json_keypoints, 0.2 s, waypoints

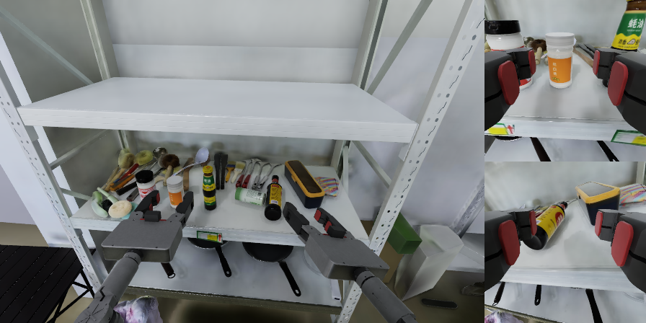R 741 -218 72, 96 21 -20, 15 -94 -31, 106. L 791 249 89, 99 -5 -16, -6 -100 -5, 106. Base. Camera 130 0 623, 87 0 -50, 0 -100 1
{"right": {"points": [626.6, -243.8, 95.6, 732.4, -159.1, 91.9, 750.6, -277.3, 52.3]}, "left": {"points": [673.0, 255.2, 108.1, 787.8, 186.5, 86.3, 795.0, 312.1, 92.5]}, "base": [0.0, 0.0, 0.000]}

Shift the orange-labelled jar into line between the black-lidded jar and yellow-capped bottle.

{"right": {"points": [626.7, -243.7, 95.7, 732.4, -159.0, 91.8, 750.6, -277.2, 52.3]}, "left": {"points": [672.9, 255.3, 107.0, 787.6, 186.7, 84.6, 794.8, 312.2, 90.7]}}
